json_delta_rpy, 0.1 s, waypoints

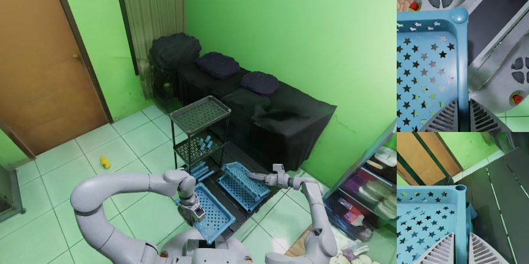R 605 -263 64, 42 80 -43, 58 -60 -55, 16. L 248 82 151, -13 -12 -98, -69 73 0, 12. Camera -125 59 1187, 70 2 -72, 5 -100 2

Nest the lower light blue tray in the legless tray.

{"right": {"position": {"x": 0.2, "y": -0.2, "z": -5.3}, "rotation": {"roll": 0.0, "pitch": 0.5, "yaw": -0.3}, "grip": 0.00}, "left": {"position": {"x": 0.2, "y": 0.1, "z": 0.1}, "rotation": {"roll": 0.0, "pitch": -0.1, "yaw": 0.0}, "grip": 0.01}}
